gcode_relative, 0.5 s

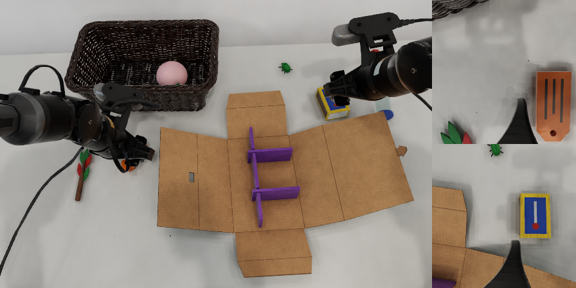R 407 -207 111, 48 8 -87, 17 -98 0, 62. L 349 203 23, 28 -10 -95, -35 -94 -1, 47. Camera 6 11 625, 50 4 -86, -1 -100 -5

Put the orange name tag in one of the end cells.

T1 G91 G1 X0.0 Y0.0 Z0.0 A0.0 B0.0 C0.0 S62.1
T2 G91 G1 X1.2 Y1.0 Z-1.8 A0.0 B0.0 C0.5 S41.6
